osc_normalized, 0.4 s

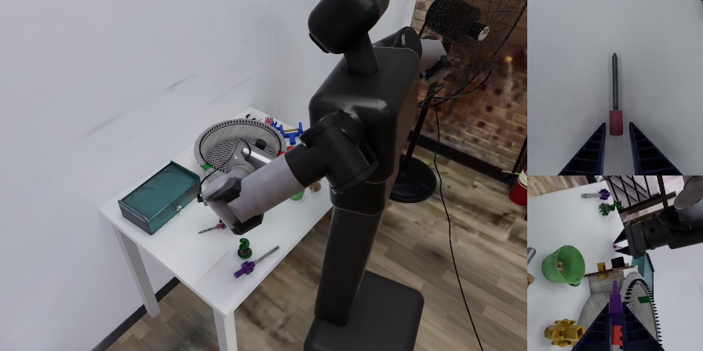R 175 -154 142, 32 89 -32, 42 18 89, 12. L 336 167 15, 31 32 -90, 73 -68 1, 27. Camera -151 858 1044, 31 -65 -70, -90 -44 1

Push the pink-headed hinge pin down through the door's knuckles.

[0.000, 0.000, 0.000, 0.000, 0.000, 0.000, 1.00, 0.001, 0.001, -0.002, 0.007, 0.005, -0.003, 1.00]
